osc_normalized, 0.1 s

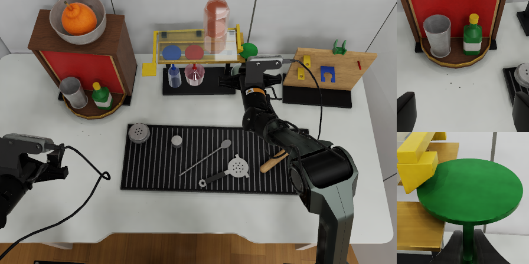R 562 -167 157, 94 5 -34, 6 -100 0, 7. L 275 302 258, 81 -11 -57, -14 -99 0, 71. Camera -2 -38 1001, 39 0 -92, 0 -100 0

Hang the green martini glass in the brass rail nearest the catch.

[-0.003, 0.060, 0.000, 0.000, 0.000, 0.000, 1.00, 0.000, 0.000, 0.000, 0.000, 0.000, 0.000, -0.44]
